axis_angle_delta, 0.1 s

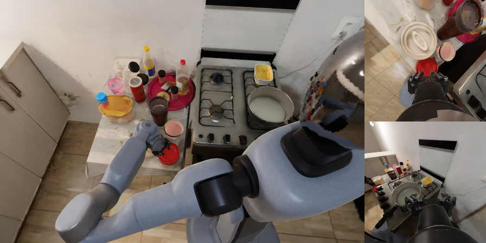R 303 -458 383, 75 31 -59, 39 -92 1, 102. L 338 267 109, 13 -23 -96, 43 -87 26, 27. Camera -106 342 1113, 49 -18 -85, -33 -94 0

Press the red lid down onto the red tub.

left position: 0.8 -1.4 0.2; rotation: 0.87 0.50 0.00 7.8; gripper: 2.8
